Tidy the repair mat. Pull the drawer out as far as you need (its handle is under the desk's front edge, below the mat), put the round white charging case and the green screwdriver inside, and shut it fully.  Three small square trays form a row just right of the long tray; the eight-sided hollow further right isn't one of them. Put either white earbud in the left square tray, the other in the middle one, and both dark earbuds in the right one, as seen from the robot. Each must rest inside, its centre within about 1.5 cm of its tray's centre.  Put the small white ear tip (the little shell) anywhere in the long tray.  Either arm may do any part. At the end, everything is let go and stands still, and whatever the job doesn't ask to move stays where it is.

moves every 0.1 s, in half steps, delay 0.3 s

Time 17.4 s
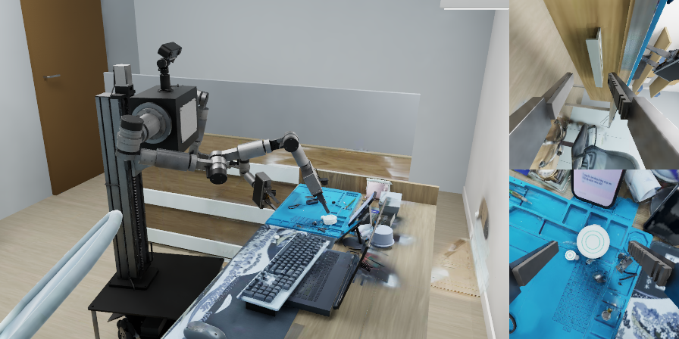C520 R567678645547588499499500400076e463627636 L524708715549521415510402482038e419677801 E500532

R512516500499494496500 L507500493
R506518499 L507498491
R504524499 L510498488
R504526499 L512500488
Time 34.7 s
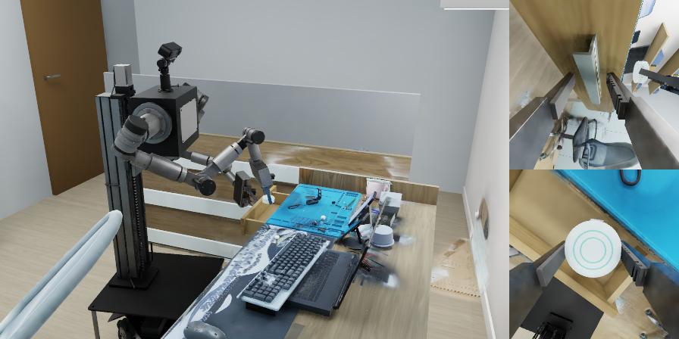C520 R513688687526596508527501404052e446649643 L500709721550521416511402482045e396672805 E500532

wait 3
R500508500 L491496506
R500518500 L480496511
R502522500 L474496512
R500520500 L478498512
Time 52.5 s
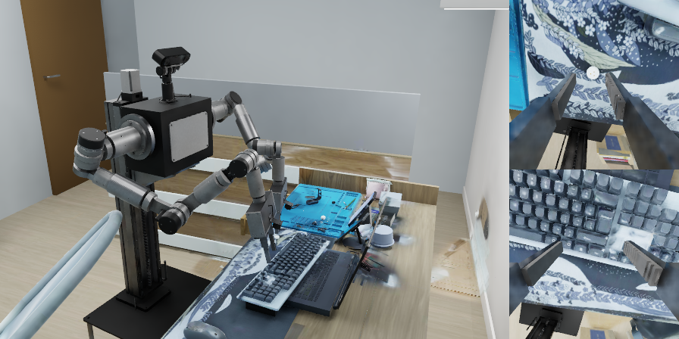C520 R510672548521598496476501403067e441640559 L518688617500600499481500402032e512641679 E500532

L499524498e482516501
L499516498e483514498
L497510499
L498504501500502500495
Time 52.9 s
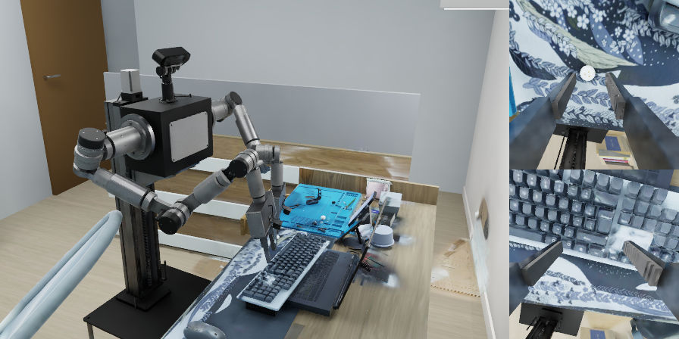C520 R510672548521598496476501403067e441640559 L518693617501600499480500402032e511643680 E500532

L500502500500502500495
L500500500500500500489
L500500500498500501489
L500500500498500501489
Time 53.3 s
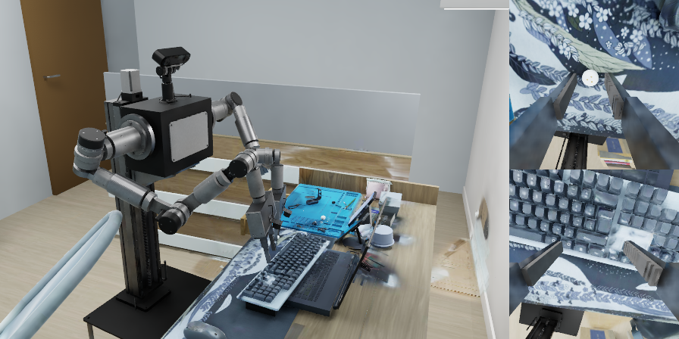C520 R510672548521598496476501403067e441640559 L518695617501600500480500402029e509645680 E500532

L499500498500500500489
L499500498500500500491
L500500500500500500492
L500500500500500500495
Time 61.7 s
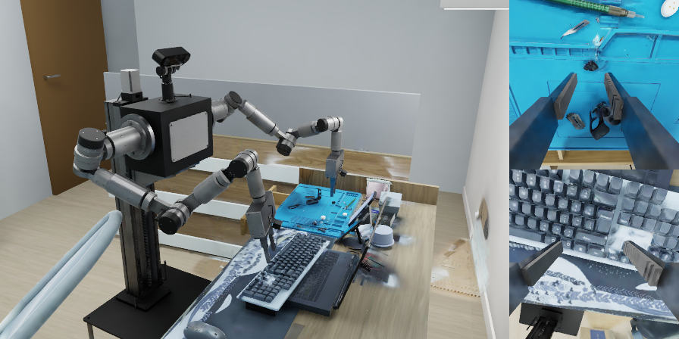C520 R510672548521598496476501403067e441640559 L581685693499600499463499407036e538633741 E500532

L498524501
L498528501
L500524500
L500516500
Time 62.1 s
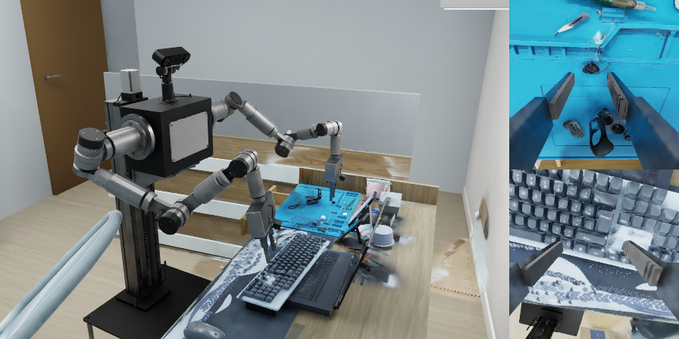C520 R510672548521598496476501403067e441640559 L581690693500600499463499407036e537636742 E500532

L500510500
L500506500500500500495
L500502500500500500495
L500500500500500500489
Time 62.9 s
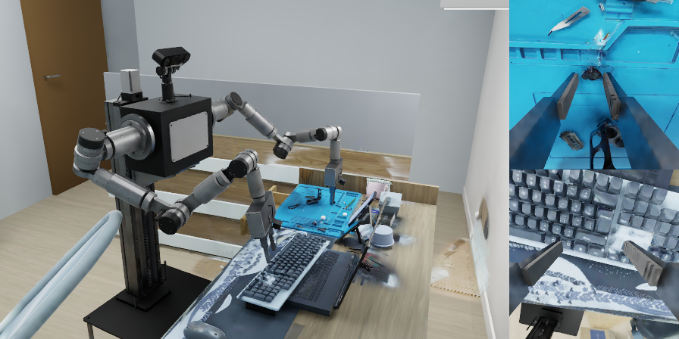C520 R510672548521598496476501403067e441640559 L581694693500600499464499407023e536637742 E500532

L500498500500500500495
L500498500500500500495
L500488500500500500495
L500476500500500500505
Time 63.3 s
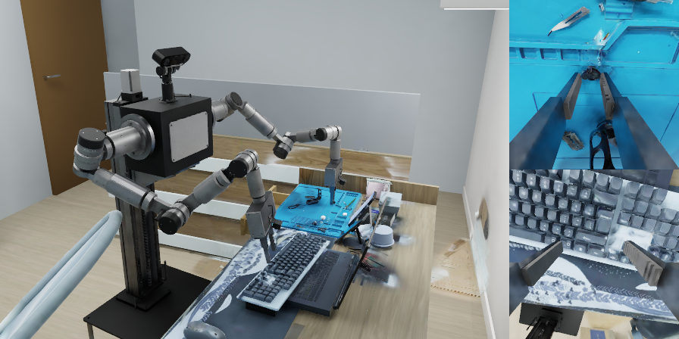C520 R510672548521598496476501403067e441640559 L581694693500600499464499407021e536637742 E500532

L500480500
L500478500
L500474500
L500470500
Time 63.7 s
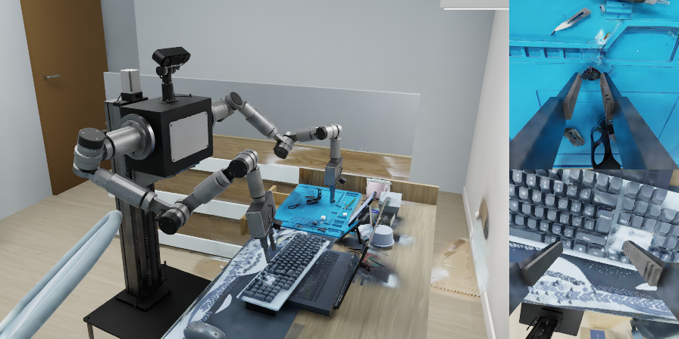C520 R510672548521598496476501403067e441640559 L581692694500600499463499407021e536636742 E500532

L500474500
L500476500
L500474500
L502482499
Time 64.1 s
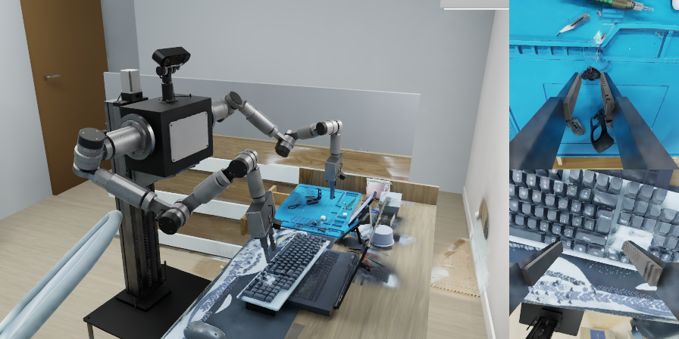C520 R510672548521598496476501403067e441640559 L581686694500600499463499407021e537634741 E500532

L502494499
hold
hold
L500502488e502500487
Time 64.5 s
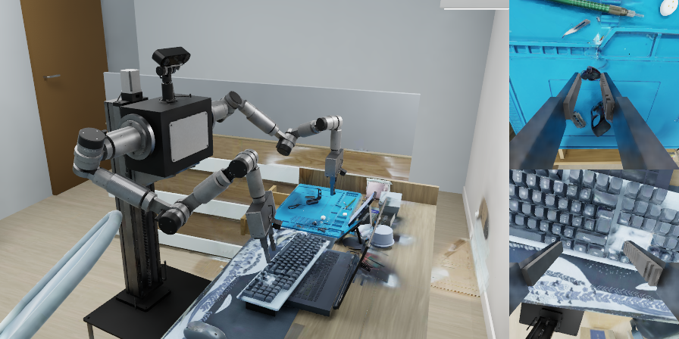C520 R510672548521598496476501403067e441640559 L581683693500600499463499407021e538633740 E500532

L503508452499494503500e506502458
L503514406496488505500e506500418
L497514366495486503500e503496390
L488510343497486502500e496488369
L478500337498488501500e488476359
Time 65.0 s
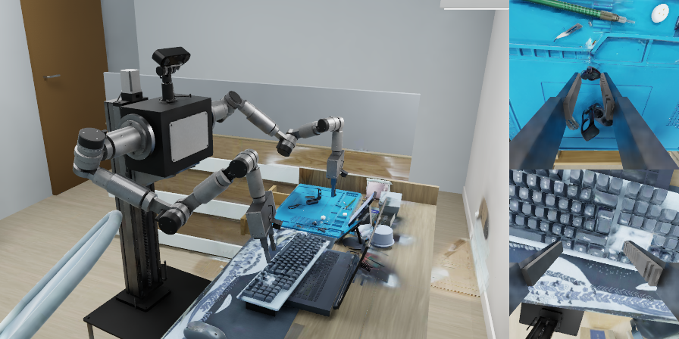C520 R510672548521598496476501403067e441640559 L582685684498600498468498405021e538632731 E500532

L469490342502490499500e479466364
L465486363505494497500e474460379
L468482396504498495500e475464408
L480486438e482478448
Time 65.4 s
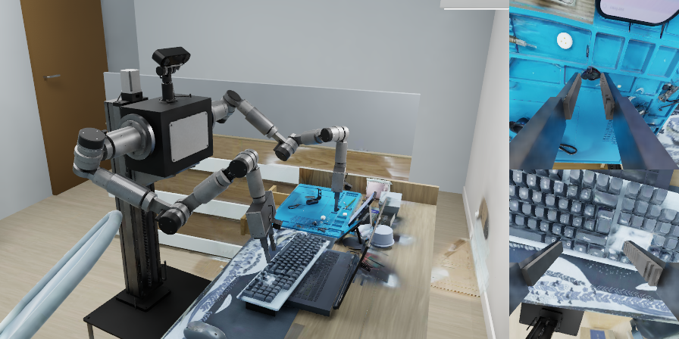C520 R510672548521598496476501403067e441640559 L578686652497600498478497402021e537629707 E500532

L493494476e493492481
L500498496
hold
hold
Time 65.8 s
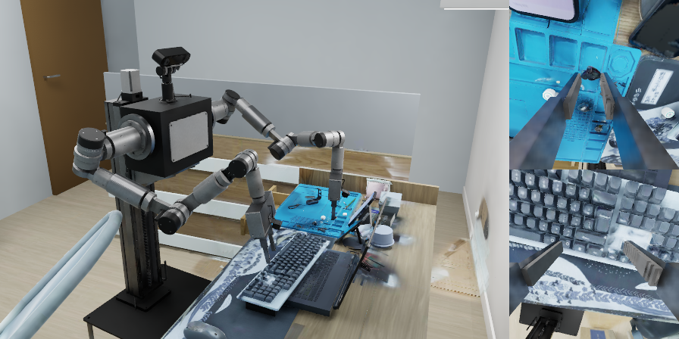C520 R510672547521598496475501403067e441640559 L572684636499600499478499402021e533624691 E500532

hold
L499510503
L501522506
L504520507
L503520505
L502522503
L500522504
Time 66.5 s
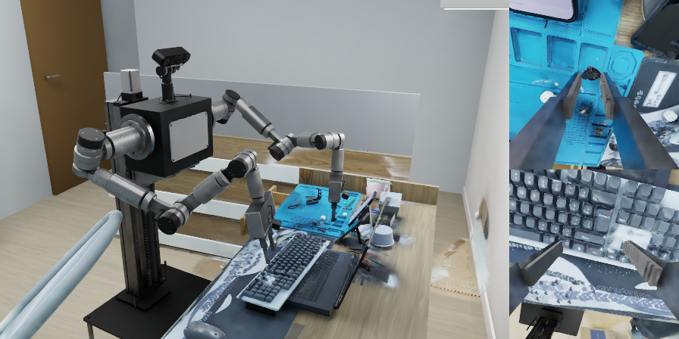C520 R510672547521598496475501403067e441640559 L573686636499600499479499402021e533625691 E500532

L500516504
L501510502
L501508502
L500506500500500500514
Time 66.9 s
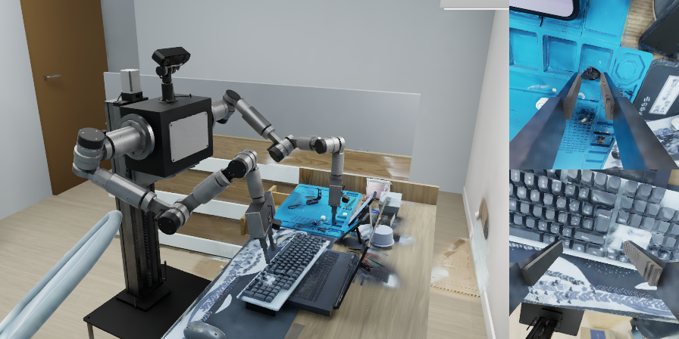C520 R510672547521598496475501403067e441640559 L573690637499600499479499402021e532627692 E500532

L500502500500500500508
hold
hold
hold
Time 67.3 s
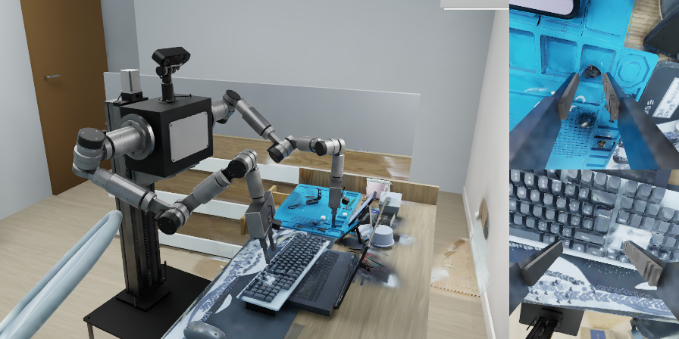C520 R510672547521598496475501403067e441640559 L573691637499600499479499402031e532627692 E500532

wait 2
L500488500
L500476500
L500472500
L500480500
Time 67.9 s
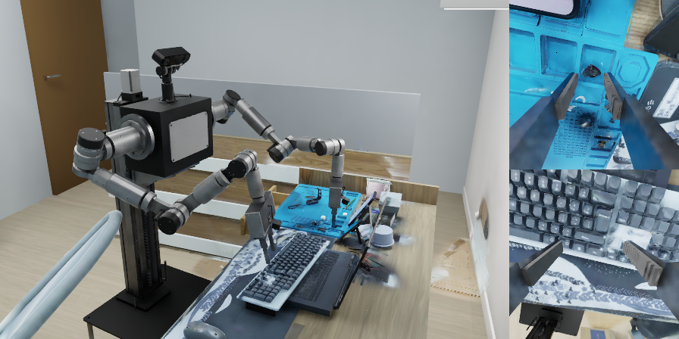C520 R510672547521598496475501403067e441640559 L573691637499600499479499402029e532627692 E500532

L500480500
L500474500
L502474499
L500486500
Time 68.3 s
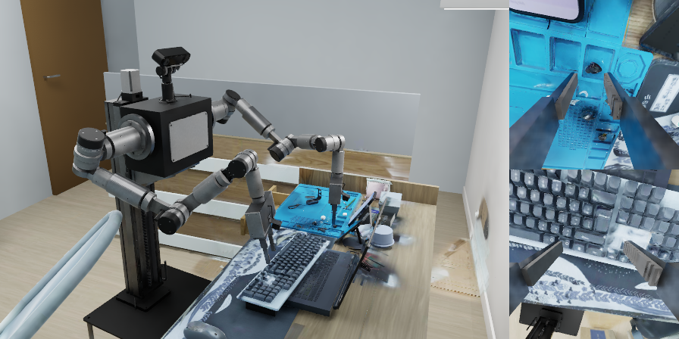C520 R510672547521598496475501403067e441640559 L573687638499600500478500402029e533625692 E500532

L500496500
hold
hold
hold
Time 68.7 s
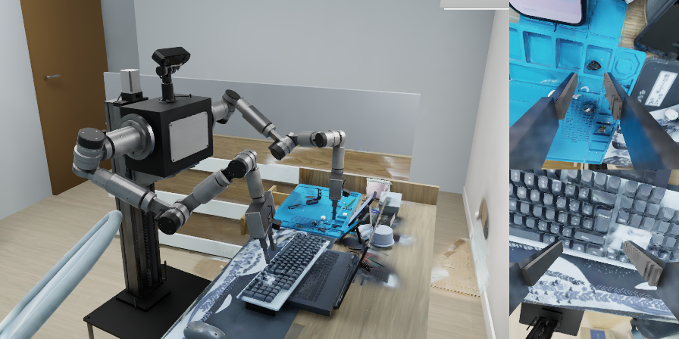C520 R510672547521598496475501403067e441640559 L574684638500600500478500402029e534624692 E500532

L497498499499506498500e499502503
L490494499499522498500e503508512
L479494503499544498500e509510523
L466494508498560497500e510516533
L452498514501570497500e510520541
L444502519503574501500e509518539
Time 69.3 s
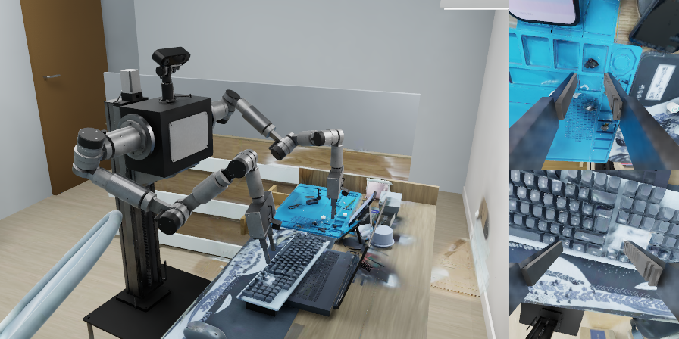C520 R510672547521598496475501403067e441640559 L571682637501600498462499408029e534625695 E500532

L441506523504568502500e507516535
L449508523504556502500e506514531
L468506516503534501500e503508521
L489502509500512500500e501504509
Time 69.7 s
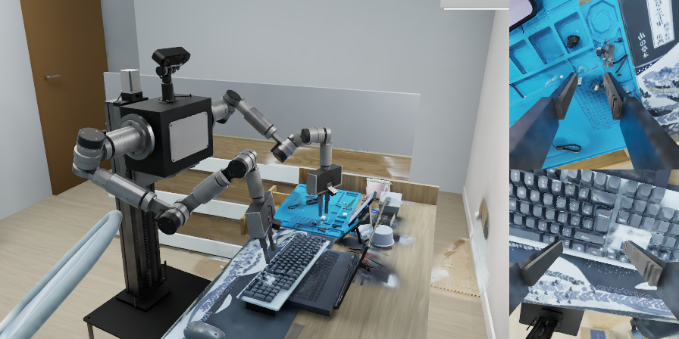C520 R510672547521598496475501403067e441640559 L560682640501600498420500440029e536629702 E500532

hold
hold
hold
hold
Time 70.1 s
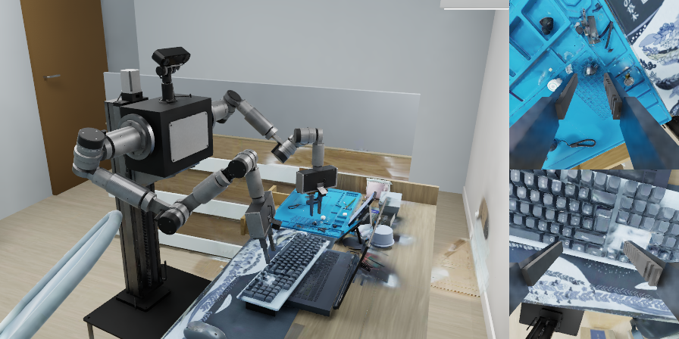C520 R510672547521598496475501403067e441640559 L556683643500600499412500453029e537630705 E500532

L500506500500512500500
L501514502500524500500
L501520502500532500500
L501522502500536500500
L501524502500520500500
L501526502
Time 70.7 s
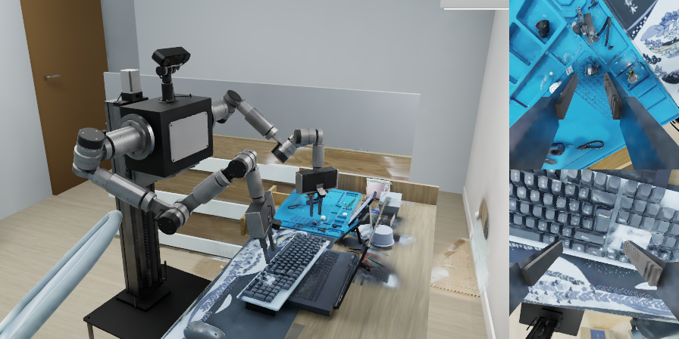C520 R510672547521598496475501403067e441640559 L556685643500600499405500468029e537631706 E500532

L498524501
L498520501502502499500
L500518500
L500514500
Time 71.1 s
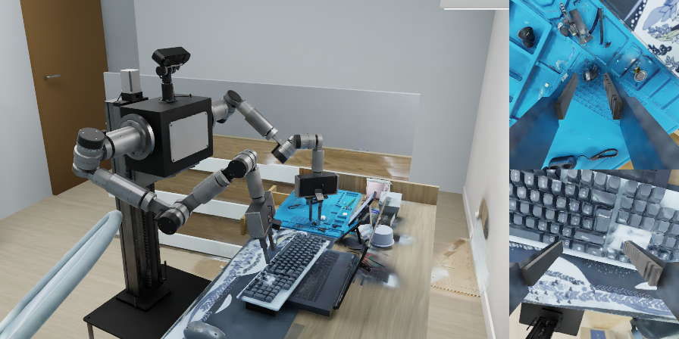C520 R510672547521598496475501403067e441640559 L555690643500600499403499477029e537632707 E500532

L500510500
L500504500500500500495
L500500500500500500495
L500500500500500500489
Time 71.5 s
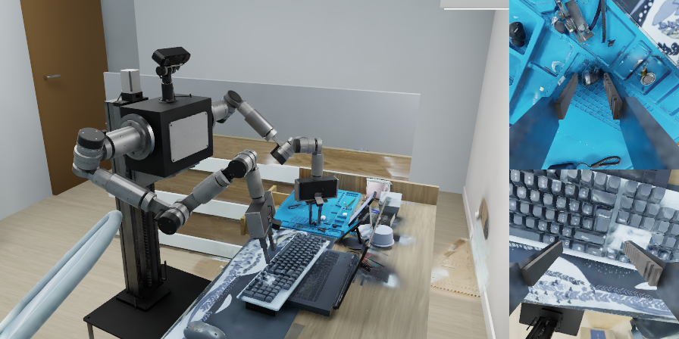C520 R510672547521598496475501403067e441640559 L556693643500600500403500477029e536633708 E500532

L500500500500500500489
L501500502500500500489
L500500500500500500491
L500500500500500500491
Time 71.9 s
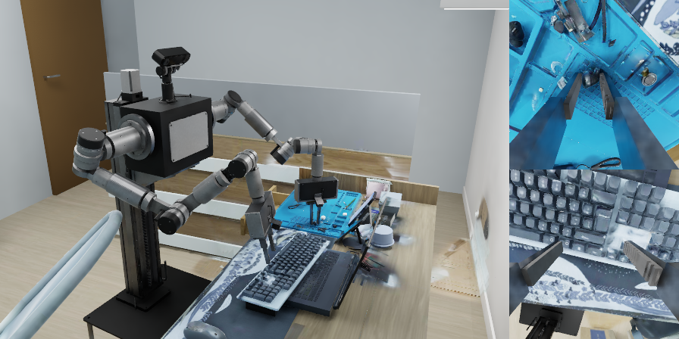C520 R510672547521598496475501403067e441640559 L556693643500600500403500477018e536634708 E500532

L500500500500500500495
L500500500500500500495
L500488500500500500495
L500476500500500500505
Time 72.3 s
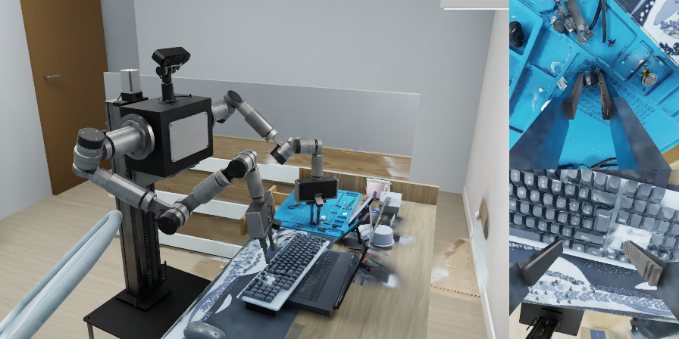C520 R510672547521598496475501403067e441640559 L556693643500600500403500477017e536633708 E500532

L500476500
L500474500
L500472500
L500478500
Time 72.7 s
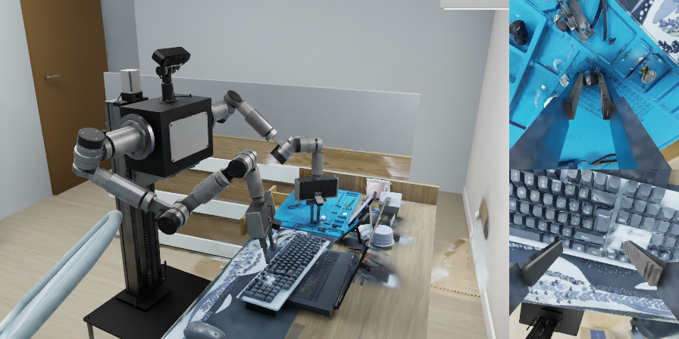C520 R510672547521598496475501403067e441640559 L556691644500600500403501478017e537632707 E500532

L500490500
hold
hold
hold
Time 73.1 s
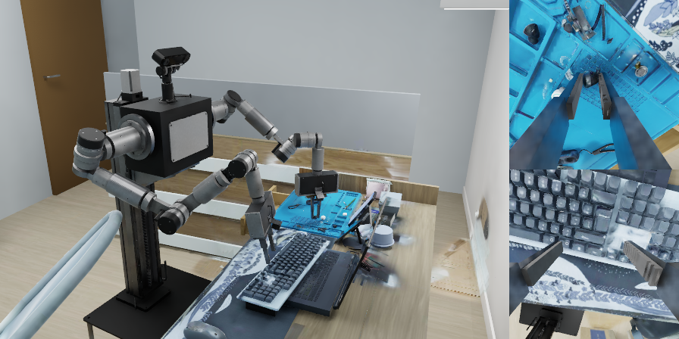C520 R510672547521598496475501403067e441640559 L556687644501600500403501477017e537630707 E500532

L512500493498498501500e502496499
L544500477491494501500e503486494
L577500462485492497500e506478490
L594500459483490494500e508472486
L590498468485490495500e506474487
L562498483491492496500e504482491
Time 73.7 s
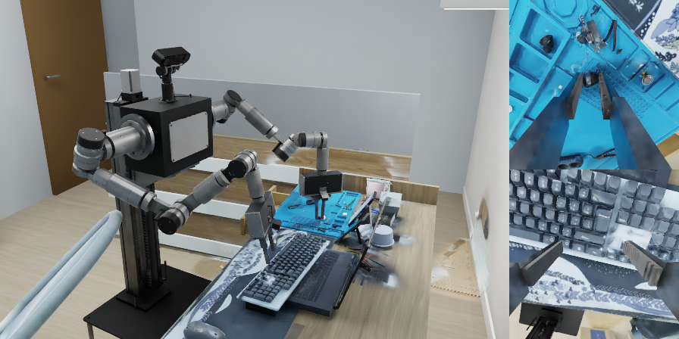C520 R510672547521598496475501403067e441640559 L565687640501600494403499474017e538628706 E500532

L523498491496496498500e501492497
L503498498
hold
hold
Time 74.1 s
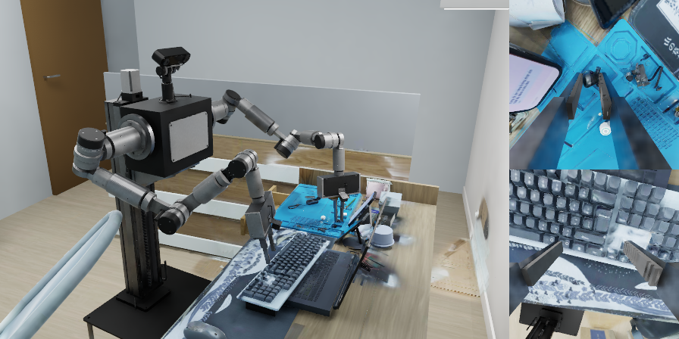C520 R510672547521598496475501403067e441640559 L578687636504599488405500468017e539624704 E500532

hold
L500508496
L497518490
L496520489
L497514495
L499508498
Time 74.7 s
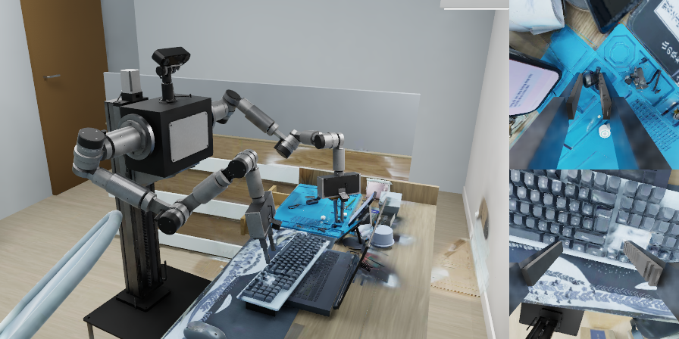C520 R510672547521598496475501403067e441640559 L578688634504599487405500469017e539624703 E500532

L500508500
L500506500500500500514
L500502500500500500508
hold
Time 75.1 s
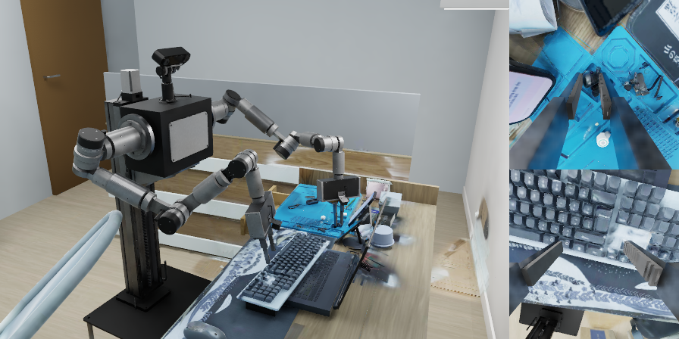C520 R510672547521598496475501403067e441640559 L577690633504599487405500468017e538625703 E500532

hold
hold
hold
hold
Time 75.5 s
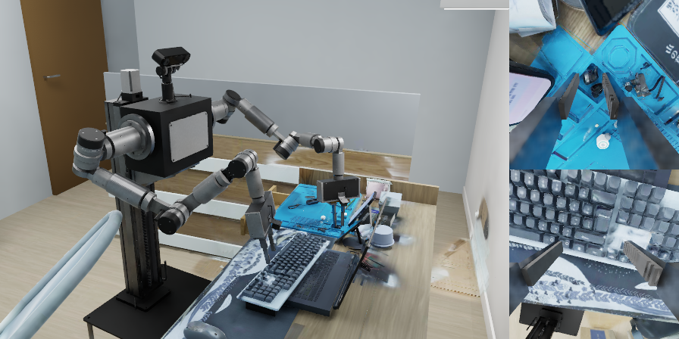C520 R510672547521598496475501403067e441640559 L577691633504599487405500468026e538625703 E500532

L500488500
L500476500
L500472500
L500480500
L500480500
L500474500
L500474500
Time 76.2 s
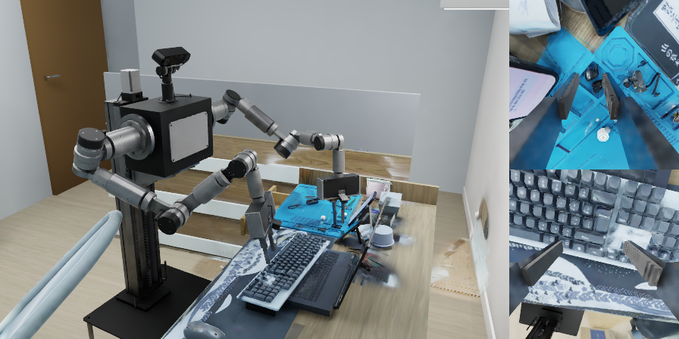C520 R510672547521598496475501403067e441640559 L577687634505599487405500469026e539624702 E500532

L500486500
L500496500
hold
hold
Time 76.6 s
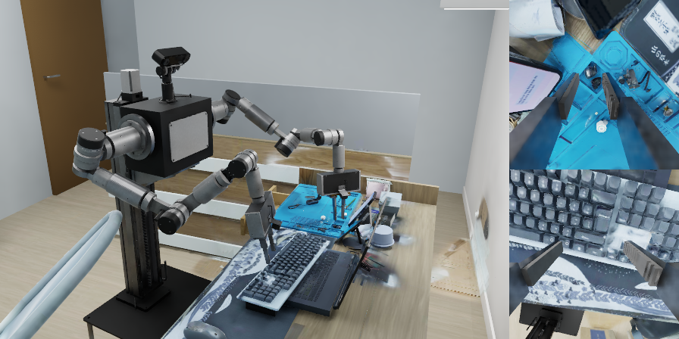C520 R510672547521598496475501403067e441640559 L577683633505599487405500469026e539622702 E500532

L493500511501506502500e501504509
L476500542507520500500e504516528
L459500577514536501500e504528546
L450500596518542503500e502532555
L455500593516538504500e501528553
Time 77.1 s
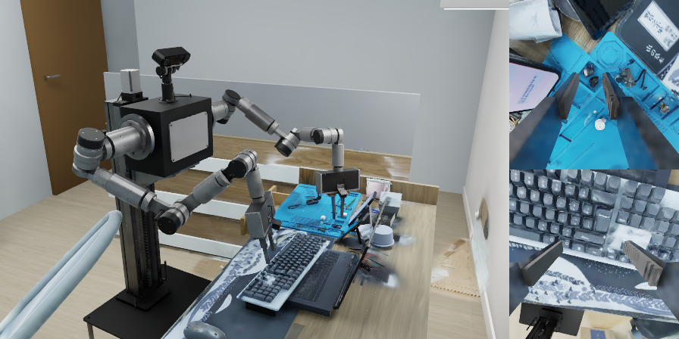C520 R510672547521598495475501403067e441640559 L575682636504599489403501476026e540623705 E500532

L471500566511526503500e501518537
L488500528504510500500e500508516
L499500505
hold
